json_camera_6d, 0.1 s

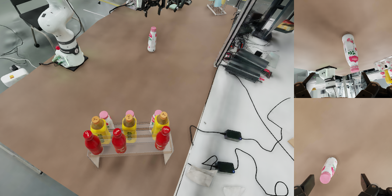R 35 -532 1021, -7 58 81, -92 29 -28, 88. L 185 -705 1266, -60 78 15, 62 57 -54, 88. Camera 868, 6 -57 -82
{"right": {"position": [0.035, -0.532, 1.021], "rotation": [0.395, 0.762, -0.513, -0.916, 0.286, -0.280], "gripper": 0.088}, "left": {"position": [0.185, -0.705, 1.266], "rotation": [0.509, 0.235, 0.828, 0.616, 0.573, -0.540], "gripper": 0.088}}

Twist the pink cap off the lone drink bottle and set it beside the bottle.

{"right": {"position": [0.041, -0.546, 1.053], "rotation": [0.331, 0.777, -0.536, -0.941, 0.233, -0.244], "gripper": 0.088}, "left": {"position": [0.165, -0.672, 1.267], "rotation": [0.418, 0.227, 0.880, 0.688, 0.554, -0.469], "gripper": 0.088}}
